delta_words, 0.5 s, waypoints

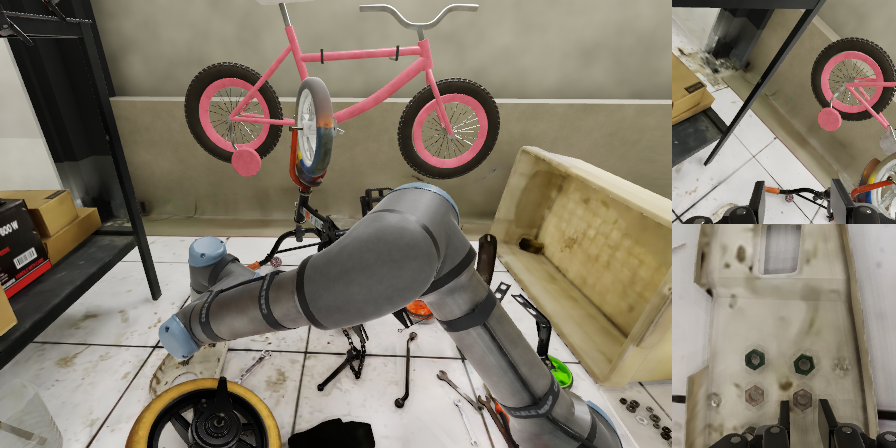R -329 677 664, -19 97 14, 98 19 -3, 23. L -384 -31 515, -18 55 82, 69 -52 50, 48. Camera 705, 0 45 89, 100 0 0

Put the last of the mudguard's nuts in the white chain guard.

R right 30 up 112 near 12 cw 2 open 1
